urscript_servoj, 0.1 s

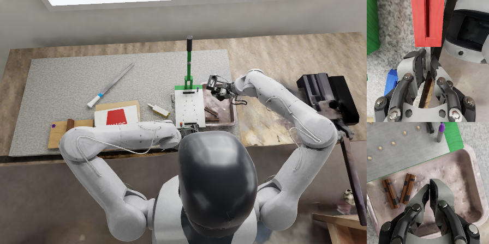R joints -138 58 130 -80 17 -38 26, 533 -121 84, 21 58 -79, 94 -34 0, 0. L joints 137 59 -141 -124 -16 1 -42, 295 55 14, 5 -25 -97, -98 -22 1, 7. Camera 57 57 1015, 34 -1 -94, -6 -100 -1
servoj([-2.4015, 1.0065, 2.2649, -1.4000, 0.2938, -0.6553, 0.4541]) # right
rq_move(255) # right
servoj([2.3869, 1.0333, -2.4669, -2.1701, -0.2846, 0.0098, -0.7361]) # left
rq_move(241) # left

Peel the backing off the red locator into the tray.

servoj([2.3386, 1.0044, -2.4945, -2.1738, -0.3309, -0.0189, -0.7813]) # left
rq_move(255) # left
